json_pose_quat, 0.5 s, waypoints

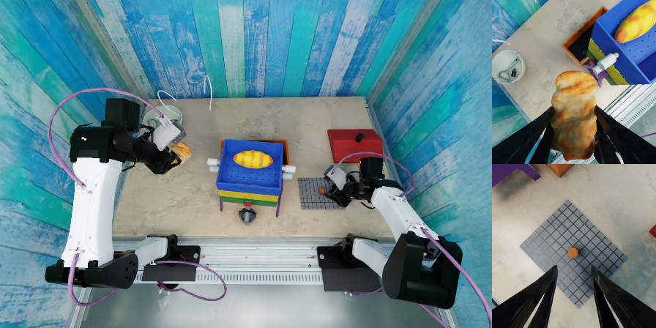R 225 -274 60, 36 35 -87, 71 -71 1, 43. L 231 252 301, 39 -30 -87, -67 -74 -5, 49. Camera -108 22 852, 49 3 -87, 1 -100 -2
{"right": {"position": [0.225, -0.274, 0.060], "rotation": [0.096, -0.892, -0.370, -0.239], "gripper": 0.043}, "left": {"position": [0.231, 0.252, 0.301], "rotation": [0.069, 0.900, -0.353, 0.246], "gripper": 0.049}}

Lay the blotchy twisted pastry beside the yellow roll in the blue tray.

{"right": {"position": [0.224, -0.275, 0.060], "gripper": 0.044}, "left": {"position": [0.211, 0.095, 0.307], "rotation": [0.162, 0.747, -0.613, 0.201], "gripper": 0.006}}
